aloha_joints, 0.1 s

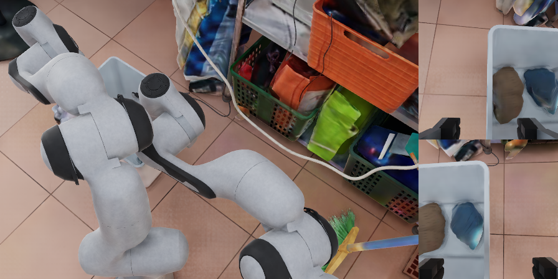R joints 40 42 38 -75 -32 115 124, 319 434 296, 12 9 -99, 4 -100 -8, 78. L joints 41 14 24 -110 -22 122 119, 298 780 294, 20 -8 -98, 4 -99 9, 50. Camera -110 -65 1457, 36 29 -88, 62 -78 0
[0.715, 0.248, 0.422, -1.925, -0.387, 2.134, 2.074, 0.64, 0.690, 0.741, 0.666, -1.305, -0.563, 2.003, 2.165, 1.00]

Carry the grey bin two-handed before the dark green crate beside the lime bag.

[0.713, 0.260, 0.419, -1.935, -0.398, 2.154, 2.082, 0.45, 0.691, 0.750, 0.661, -1.313, -0.569, 2.021, 2.163, 0.61]
